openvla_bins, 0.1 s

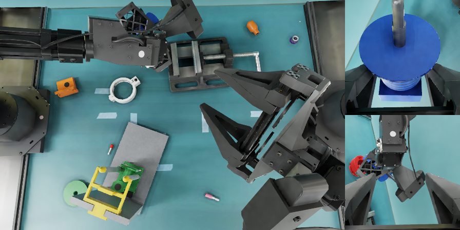R 56 -29 311, -71 -57 41, 22 -74 -63, 53. L -75 -204 586, -16 -44 88, 53 72 45, 48. Camera 673, -2 -23 -97

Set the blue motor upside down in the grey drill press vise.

128 128 128 128 128 128 178 134 130 128 135 134 116 117
